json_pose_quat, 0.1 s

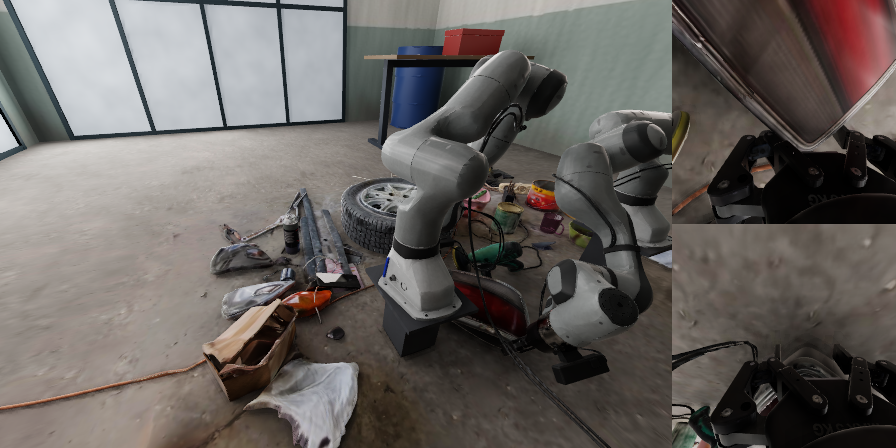R -194 179 30, 37 -8 -93, 11 99 -4, 71. L 164 248 28, -27 1 -96, 14 99 -3, 73. Camera -492 829 740, 81 -28 -51, -33 -94 0
{"right": {"position": [-0.194, 0.179, 0.030], "rotation": [0.190, 0.048, 0.980, -0.029], "gripper": 0.071}, "left": {"position": [0.164, 0.248, 0.028], "rotation": [0.135, -0.069, -0.988, 0.005], "gripper": 0.073}}

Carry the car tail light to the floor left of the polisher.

{"right": {"position": [-0.192, 0.184, 0.029], "rotation": [0.195, 0.048, 0.979, -0.027], "gripper": 0.072}, "left": {"position": [0.155, 0.244, 0.025], "rotation": [0.144, -0.073, -0.987, 0.007], "gripper": 0.072}}
